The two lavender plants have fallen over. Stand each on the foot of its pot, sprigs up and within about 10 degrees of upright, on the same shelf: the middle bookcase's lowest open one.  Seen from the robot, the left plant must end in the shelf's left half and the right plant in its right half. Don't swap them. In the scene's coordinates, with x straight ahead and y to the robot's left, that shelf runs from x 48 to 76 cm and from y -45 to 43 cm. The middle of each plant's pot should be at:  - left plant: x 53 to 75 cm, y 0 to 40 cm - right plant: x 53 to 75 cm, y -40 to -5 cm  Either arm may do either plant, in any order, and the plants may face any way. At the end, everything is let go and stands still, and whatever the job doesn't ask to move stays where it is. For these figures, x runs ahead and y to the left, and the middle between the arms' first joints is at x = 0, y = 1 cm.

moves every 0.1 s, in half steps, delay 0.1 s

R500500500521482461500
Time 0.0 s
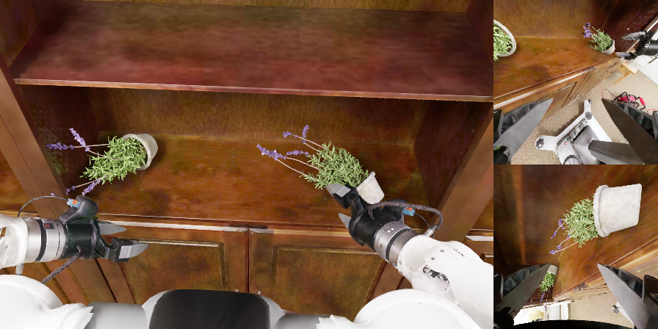C548 R546696398454539580543589481087e609628275 L444697376567561543570467437087e386651266

R500500500543464426500
R496498500550456414500
R497502498549456413500
R497500498549458413500
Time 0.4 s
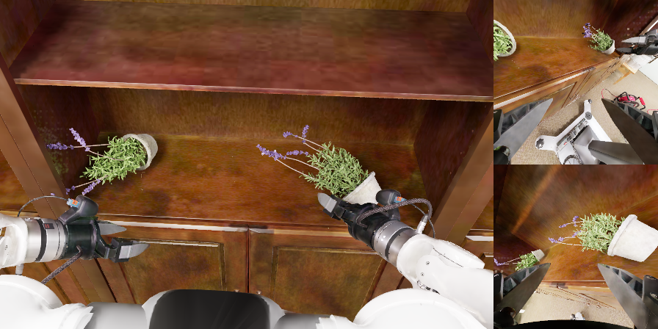C548 R547696398454539580581555520087e611624278 L444697376567561543570467437087e386651266

R497500498549458413500
R510492511525480436500
R524484526504502458500
R522476532500508465500
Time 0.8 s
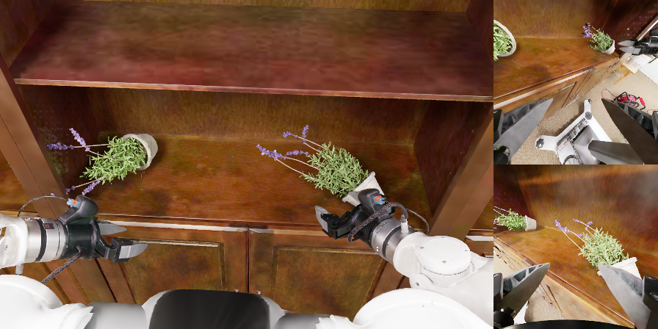C548 R549697400460544581589499545087e611621280 L444697376567561543570467437087e386651266

R521474534503508464500
R519478530503510464500
R517482529502510466500
R512488526499510467500
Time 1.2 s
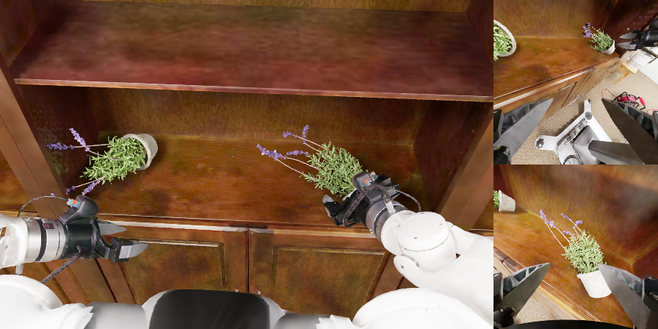C548 R555693406479552583589474539087e610625282 L444697376567561543570467437087e386651266

R512490526500510465500
R500492516502504482500
R497496512500504484500
R508500514500508474500
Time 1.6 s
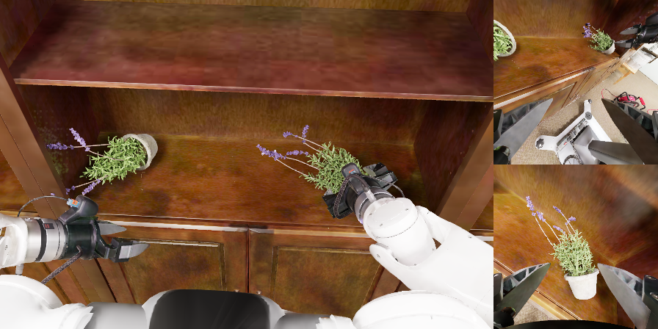C548 R558692410495555584584457534087e607636285 L444697376567561543570467437087e386651266

R498498511502504482500
R498500508499502486500
R505502510499506478500
R502502513500506477500
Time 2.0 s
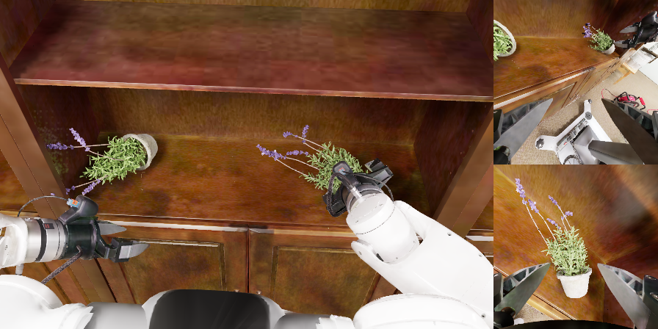C548 R560692412507555584577444530087e604642289 L444697376567561543570467437087e386651266

R499506509499506478500e484520535
R504506509499506478500e483516536
R499510509500506477500
R497508505501504487500
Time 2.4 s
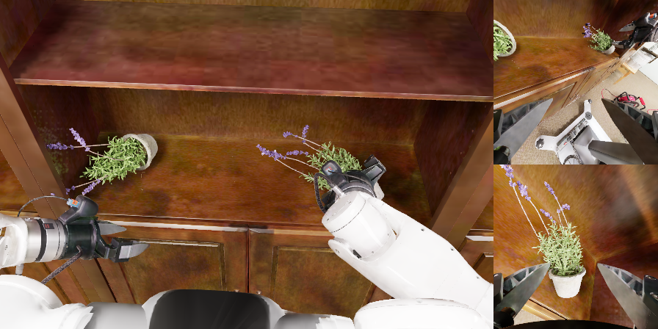C548 R561693414520552583568432527087e600647295 L444697376567561543570467437087e386651266

R495506501
hold
hold
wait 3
R505522519492500502471
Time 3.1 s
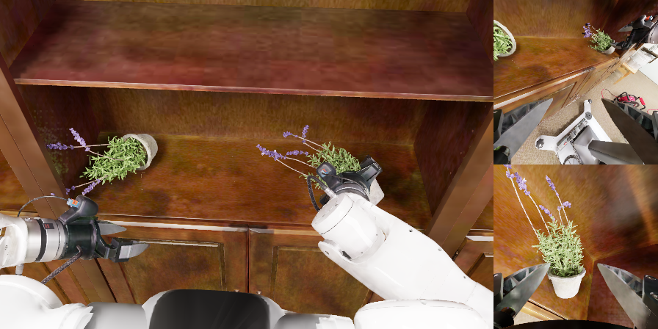C548 R561693415523551583566430526087e597650298 L444697376567561543570467437087e386651266

R512546538485502505471
R517548541484502504483
R514546534484502504500e495484546
R513538532484502504500
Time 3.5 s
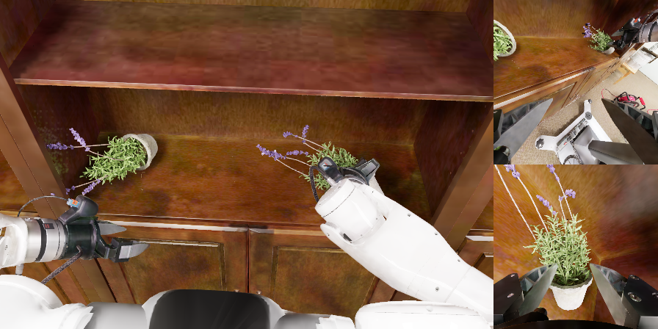C548 R562701421521560577568434532059e596649304 L444697376567561543570467437087e386651266

R512530526486502503500
R508526521489502503500
R506522518490502501500
R506518513493502500500e499480528
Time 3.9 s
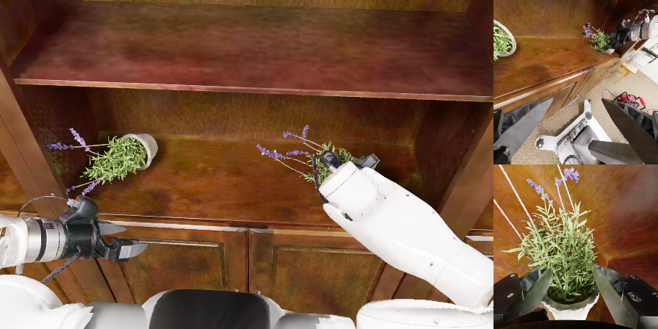C548 R564707426521567572570439536059e595646311 L444697376567561543570467437087e386651266

R504514509e504480521
R506512509
R503510507
R502510508
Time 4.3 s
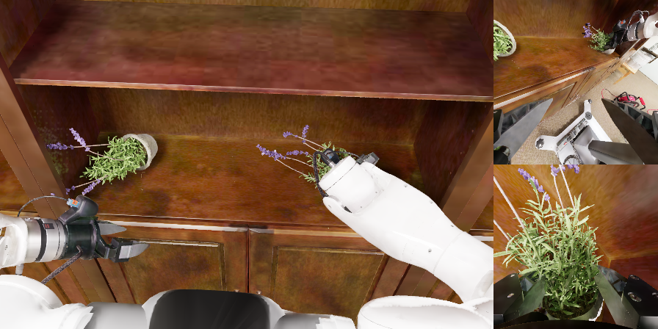C548 R565709429521568570570440537059e595644315 L444697376567561543570467437087e386651266

R499512509
R501510505e503482514
R499506502e505480510
R504500500
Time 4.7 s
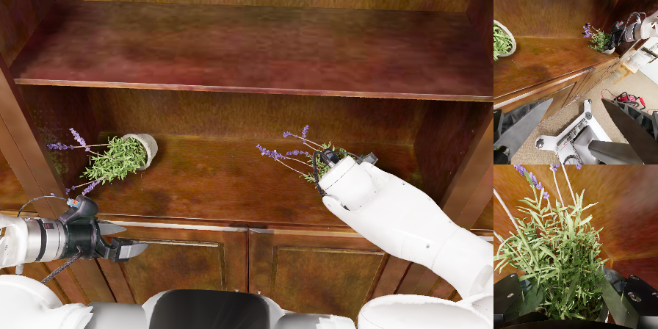C548 R565711430521568570571440537059e594643316 L444697376567561543570467437087e386651266

hold
hold
hold
hold
R500500500499500502460
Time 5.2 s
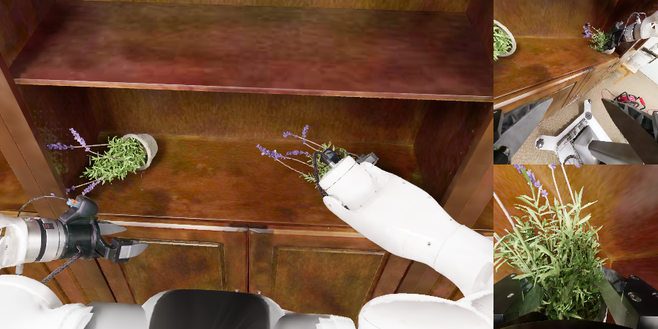C548 R566711430521568570570440537059e595642317 L444697376567561543570467437087e386651266

R500500500499500502460
R500500500500500500460
R500500500500500500473
R500500500500500500480
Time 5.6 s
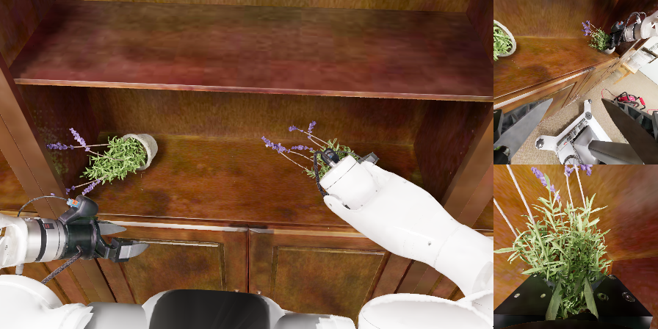C548 R566711430521569570571440538021e595641317 L444697376567561543570467437087e386651266

R500500500500500500480
R500500500500500500480
R499480502513502510490
R499460502524502519490
R502454501528504524490
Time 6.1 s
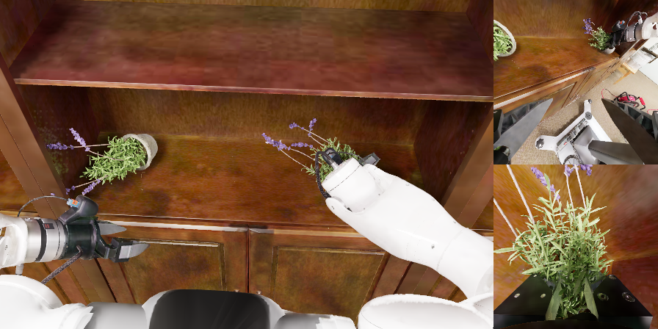C548 R565709430518566573574442534021e596641314 L444697376567561543570467437087e386651266

R499458502529504525490
R500468500528504524490
R501474498529504522490
R500478500529504522490
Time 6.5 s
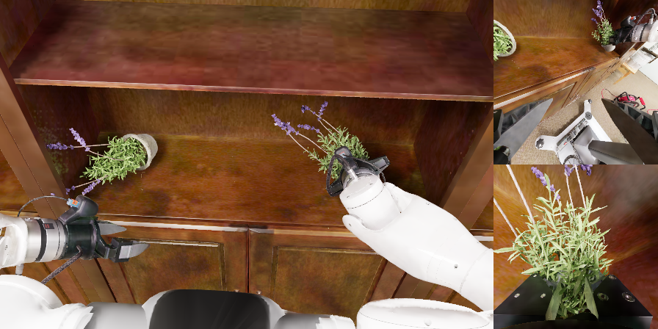C548 R565701431510552585584450520021e601640306 L444697376567561543570467437087e386651266

R501484498528504524490
R503486499528504524490
R506490501527504521490
R504494500527504521490
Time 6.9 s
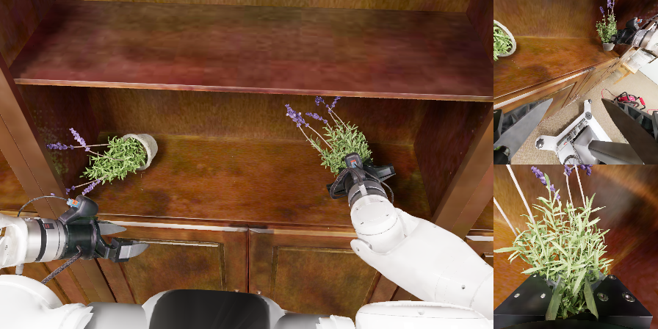C548 R564698431505534594592463509021e602642300 L444697376567561543570467437087e386651266

R503496499528504524490
R503498499528504524490
R504498500528504524490
R504498500528504524490
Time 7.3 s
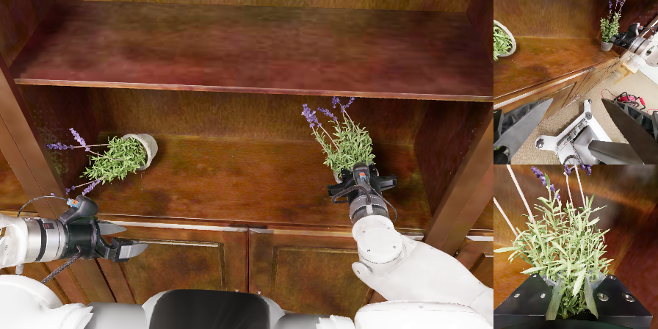C548 R565697431502515599598478501021e600646298 L444697376567561543570467437087e386651266

R504500500526504523490
R503500502526504523490
R503500502529504522490
R502502501518504513490
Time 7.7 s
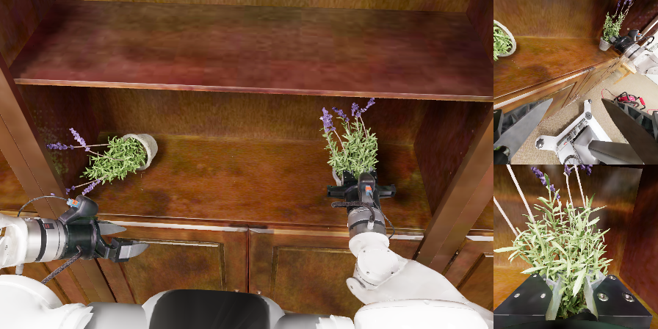C548 R565696431504496600600496496021e595653297 L444697376567561543570467437087e386651266

R503504499
R503494502
R501494503
R499494502
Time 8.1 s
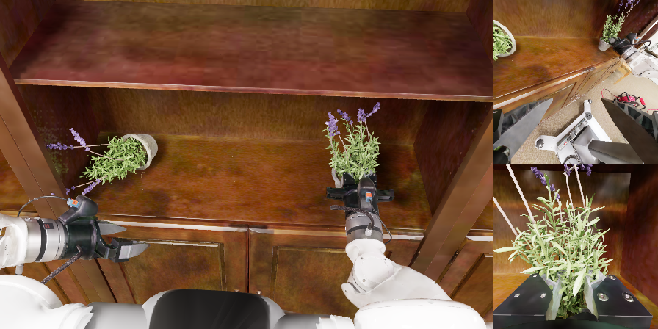C548 R565697431506492600600499494021e592657298 L444697376567561543570467437087e386651266

R499494502
R499496502
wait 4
R500504500
R500510500
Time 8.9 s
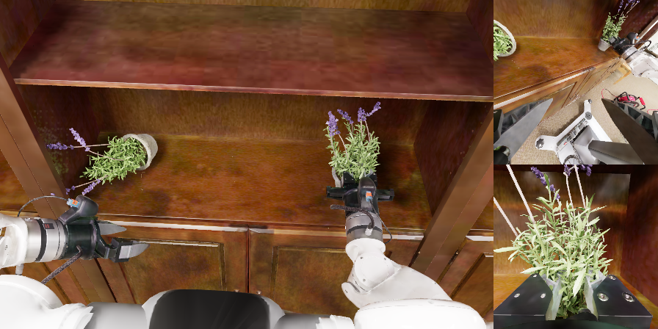C548 R565696431506491599600500494021e591657298 L444697376567561543570467437087e386651266

R500516500
R500518500
R498518499
R498518499
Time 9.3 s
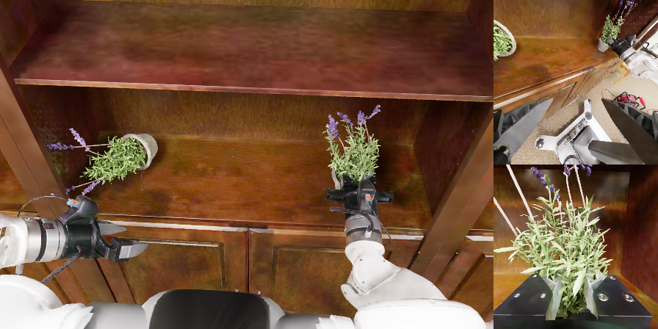C548 R565699431506491599600500494021e590658298 L444697376567561543570467437087e386651266

R498518499
R498520499
R499526497
R500500500500500500490
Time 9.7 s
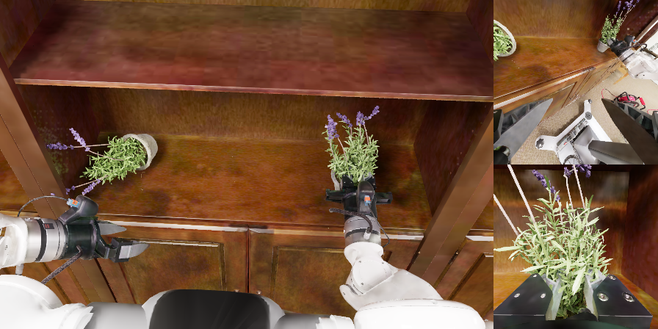C548 R565700432506489599600500494021e589659299 L444697376567561543570467437087e386651266

R500500500
hold
R500504500
R500504500
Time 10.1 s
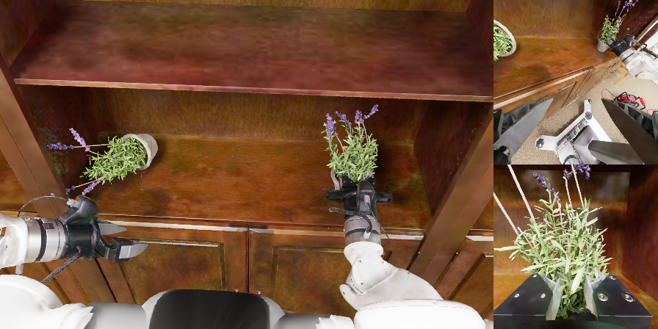C548 R565699432506489599600500494021e589659299 L444697376567561543570467437087e386651266

R500504500500500500538
R498504499500500500538
R498504499500500500532
R499504497500500500512
hold
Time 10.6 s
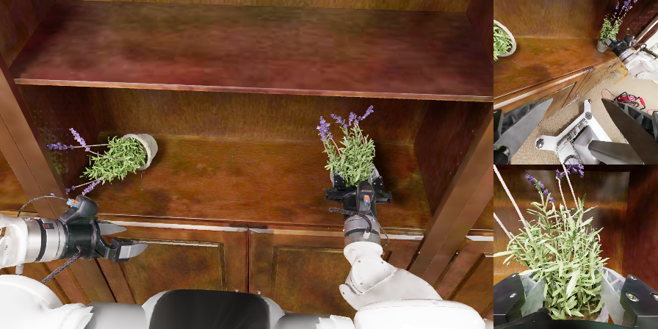C548 R565700432506489599600500494057e588659299 L444697376567561543570467437087e386651266

hold
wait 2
R498482468
R496462437
R492444413
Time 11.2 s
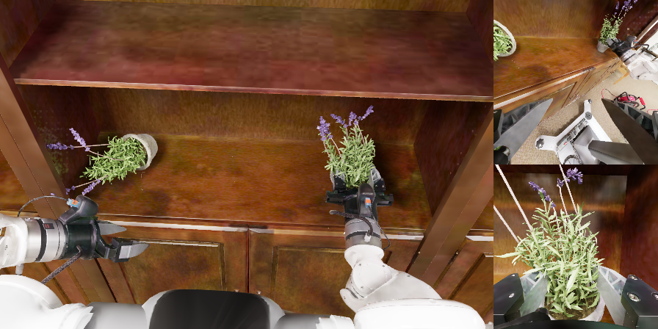C548 R565698428506489599600500494058e591657297 L444697376567561543570467437087e386651266

R489434407
R487432406
R487434410
R492458448
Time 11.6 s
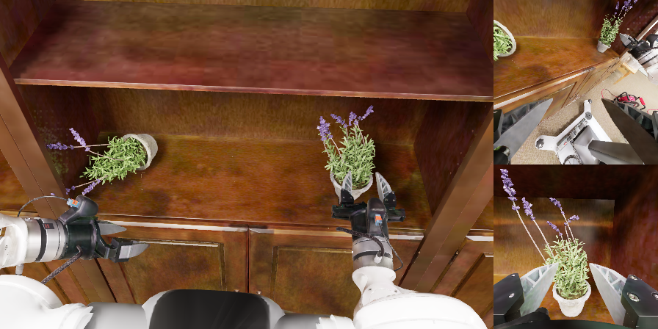C548 R564686409506489599600500494058e601647287 L444697376567561543570467437087e386651266

R493484484
R500496500
hold
hold
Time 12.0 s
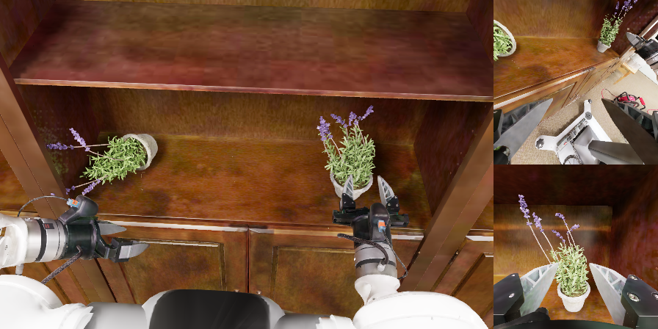C548 R563683405506489599600500494058e604642284 L444697376567561543570467437087e386650267

R501496503
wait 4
L492492528504500509500
L486484557505500519500
L482478571507500523500
L490486543505500515500
L490488543504500516500e473472544
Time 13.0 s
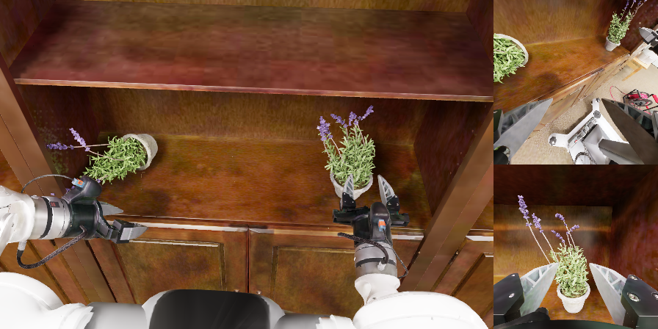C548 R563682405506489599600500494058e604642284 L441694386560566545574477436087e383649276

L486486557505500522500e467462562
L484482565508500526500
L485488563506500525500
L484488568507500527500
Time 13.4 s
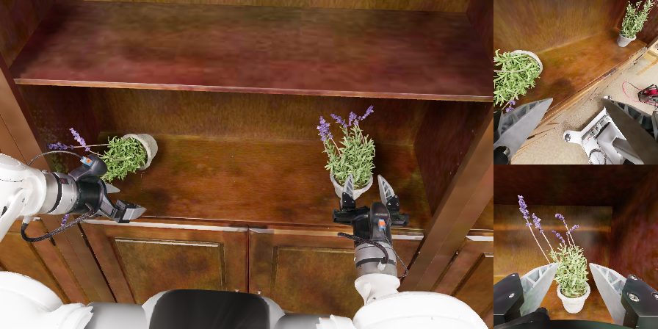C548 R563682405506489599600500494058e604642284 L439691398549573548576492436087e379644287

L485492554507498523500e488466558
L488494554508500526500e491466558
L484498561506500532500
L491496541504500521500
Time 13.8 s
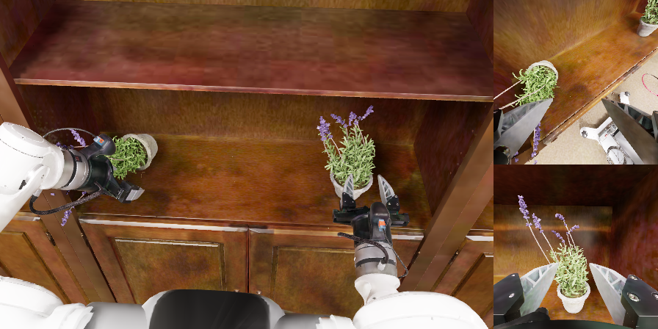C548 R563682405506489599600500494058e604642284 L435689410534578553577510437087e377639300

L490502539505500522500
L484504553509498531500
L484506553509500536500
L487514541505500534500
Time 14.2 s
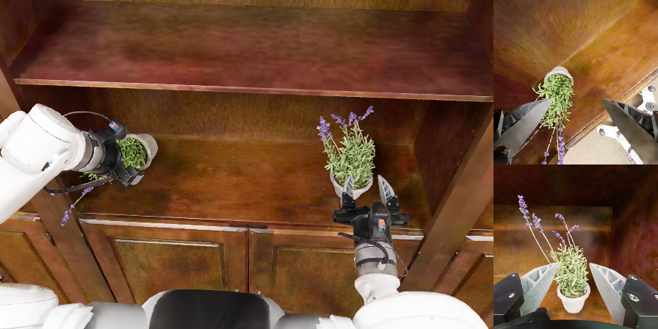C548 R563682405506489599600500494058e604642284 L433687421518579558574528439087e377632312

L489514522502500520500
L495514516501500517500
L493510524504500521500
L498508515502500515500
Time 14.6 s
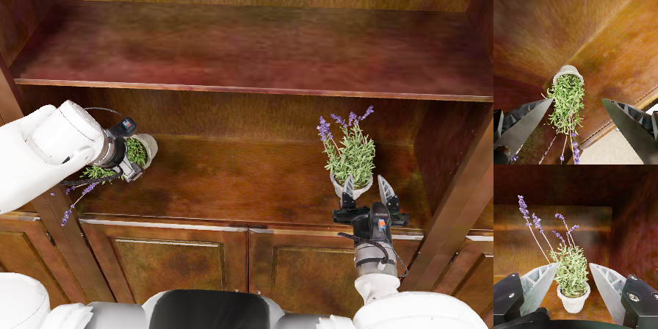C548 R563682405506489599600500494058e604642284 L431689427505579561569542440087e378624320

L495512509502500513500
L494510513505500515500
L499506509503500511500
L499508506500500507500
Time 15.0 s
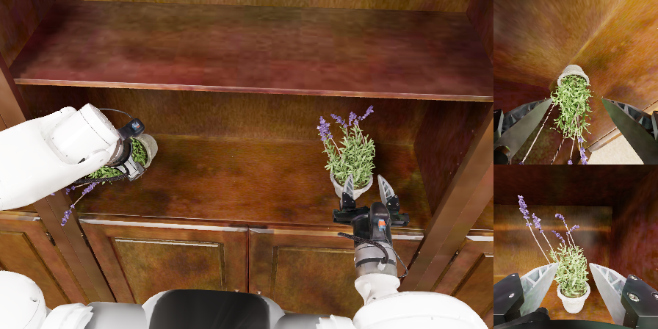C548 R563682405506489599600500494058e604642284 L430690430497578563564550441087e381621325

L495504511503500511500
L499504506502500508500
L500506504501500505500
L496506507502500508500
